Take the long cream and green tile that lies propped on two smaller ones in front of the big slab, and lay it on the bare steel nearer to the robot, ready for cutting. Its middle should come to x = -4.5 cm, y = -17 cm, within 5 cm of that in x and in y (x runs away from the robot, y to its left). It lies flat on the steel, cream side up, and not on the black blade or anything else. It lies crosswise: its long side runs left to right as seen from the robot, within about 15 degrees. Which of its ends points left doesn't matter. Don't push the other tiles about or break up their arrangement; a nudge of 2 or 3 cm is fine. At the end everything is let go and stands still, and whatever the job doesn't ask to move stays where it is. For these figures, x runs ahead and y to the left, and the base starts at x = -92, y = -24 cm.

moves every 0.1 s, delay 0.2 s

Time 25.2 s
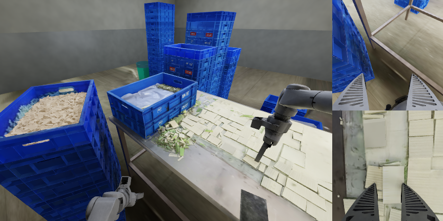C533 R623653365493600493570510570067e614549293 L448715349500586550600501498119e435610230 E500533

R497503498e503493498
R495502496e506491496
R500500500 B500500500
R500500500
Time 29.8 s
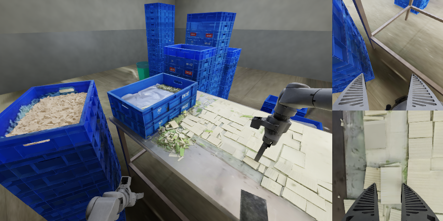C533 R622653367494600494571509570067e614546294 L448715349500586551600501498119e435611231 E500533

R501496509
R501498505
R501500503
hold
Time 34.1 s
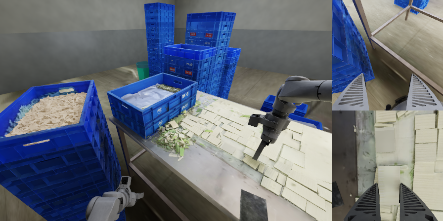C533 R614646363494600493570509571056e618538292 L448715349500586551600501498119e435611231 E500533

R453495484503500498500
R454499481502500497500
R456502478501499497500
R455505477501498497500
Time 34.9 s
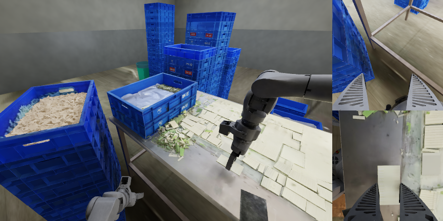C533 R575643348498600499569502572056e617539292 L448715349500586551600501498119e435611231 E500533

R480522496e491494510
R487513507
R493512508
R499512505
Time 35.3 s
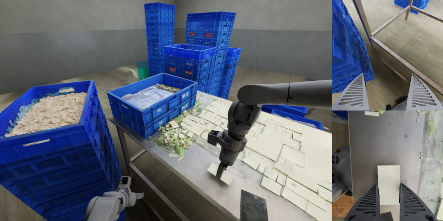C533 R563652342500600499568500573056e613540297 L448715349500586551600501498119e435611231 E500533

R502511503e498493504
R502507504e498488504
R499498511
R499499510
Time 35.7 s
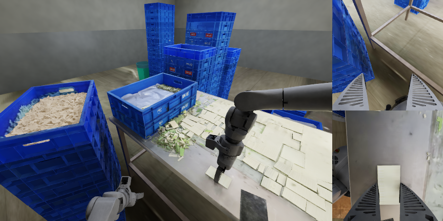C533 R562657341501600499568500573057e612540298 L448715349500586551600501498119e435611231 E500533

R501500507
R502500507
R502499507
R501499504
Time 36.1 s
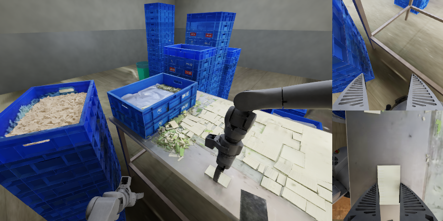C533 R561657342500600500568500573056e612538298 L448715349500586551600501498119e435611231 E500533

R500500502
hold
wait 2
R500501501500501500520
R500501501500501500520
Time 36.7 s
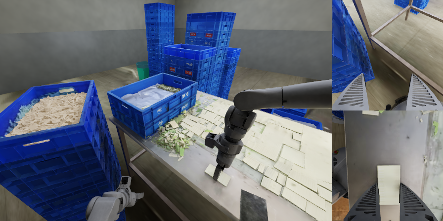C533 R562656343500600501568499573056e612538298 L448715349500586551600501498119e435611231 E500533

R500501499500500500513
hold
hold
hold
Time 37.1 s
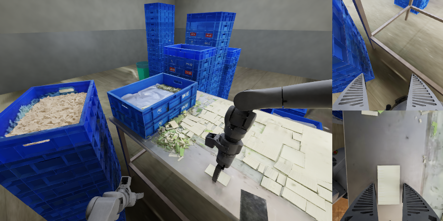C533 R562656344501600501568499573075e612538298 L448715349500586551600501498119e435611231 E500533

hold
R500493500
R500485500
R501471501
R500461502e501471501
R500458504e500467501
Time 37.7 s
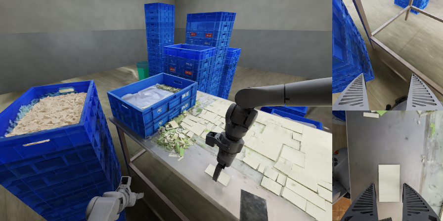C533 R562652343500600501568499573075e612535298 L448715349500586551600501498119e435611231 E500533

R498457506
R499469502
R501480501
R501490501e498485501
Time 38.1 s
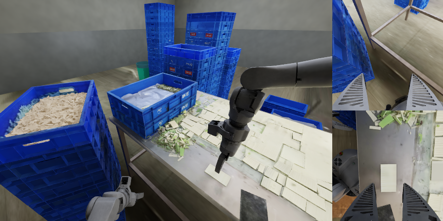C533 R561637343500600501568499573075e613525298 L448715349500586551600501498119e435611231 E500533

R499496501e498488501
R497496504
R498499501
hold
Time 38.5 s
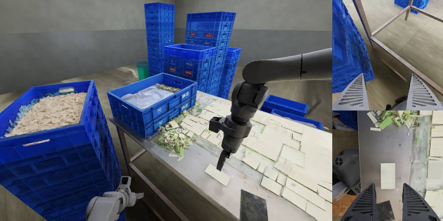C533 R562634343501600501568499573075e613521297 L448715349500586551600501498119e435611231 E500533

hold
hold
hold
hold
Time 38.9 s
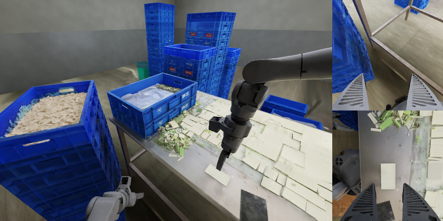C533 R562633343501600501568499573075e613521297 L448715349500586551600501498119e435611231 E500533

hold
hold
hold
hold
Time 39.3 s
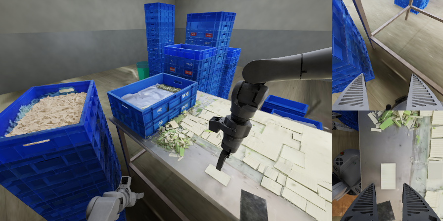C533 R562633343501600501568499573075e613521297 L448715349500586551600501498119e435611231 E500533

hold
hold
hold
hold
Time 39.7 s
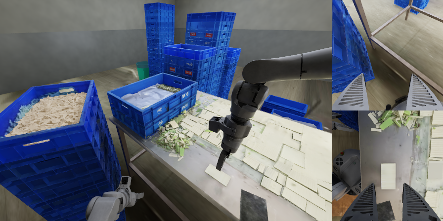C533 R562633343501600501568499573075e613521297 L448715349500586551600501498119e435611231 E500533

done
